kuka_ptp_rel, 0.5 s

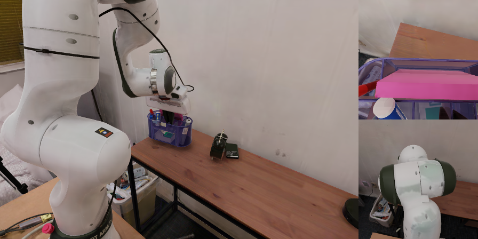R joints 17 13 1 -137 -15 163 65, 515 183 124, 23 6 -97, 21 -98 -1, 2. Camera -136 -374 616, 69 54 -48, 62 -79 0

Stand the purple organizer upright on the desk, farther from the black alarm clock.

PTP_REL {A1 7.75, A2 -4.07, A3 -5.63, A4 -8.37, A5 -10.58, A6 2.20, A7 23.28}
GRIP(0.0)
